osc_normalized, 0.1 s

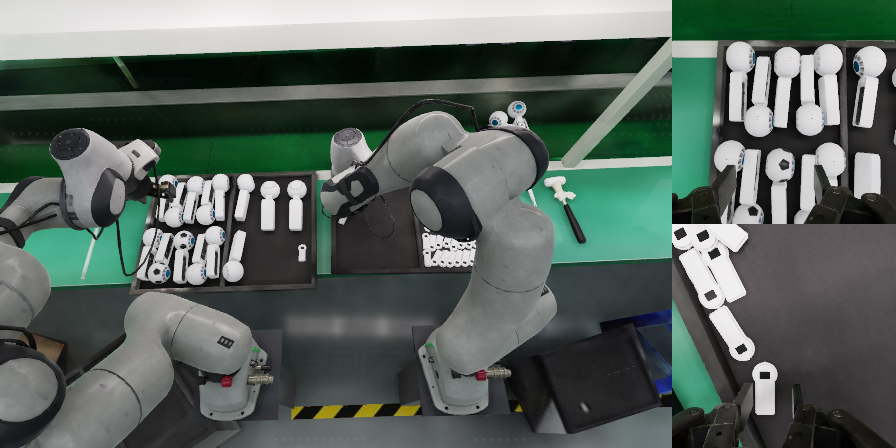R 442 -30 46, 0 -3 -100, -38 -93 2, 37. L 375 481 247, 26 1 -96, 3 -100 0, 68. Camera -168 2 1109, 47 1 -89, -2 -100 -2

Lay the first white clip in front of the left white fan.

[0.000, 0.000, 0.000, 0.000, 0.000, 0.000, 0.16, 0.000, 0.000, 0.000, 0.000, 0.000, 0.000, -0.54]
